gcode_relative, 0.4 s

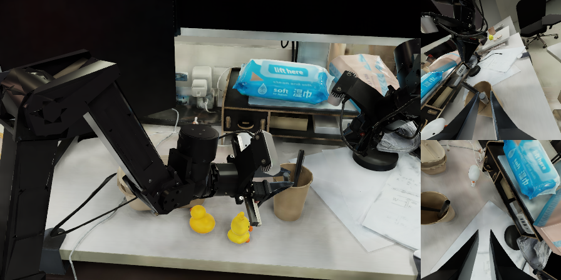R 387 -215 147, 50 43 -75, 82 -50 27, 16. L 286 -87 113, 31 -93 -20, -89 -20 -42, 20. Camera -342 14 610, 83 4 -55, 5 -100 0

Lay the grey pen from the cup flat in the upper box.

T1 G91 G1 X0.0 Y0.0 Z0.0 A0.0 B0.0 C0.0 S14.3
T2 G91 G1 X-2.4 Y1.1 Z9.3 A-0.1 B0.2 C0.0 S0.0
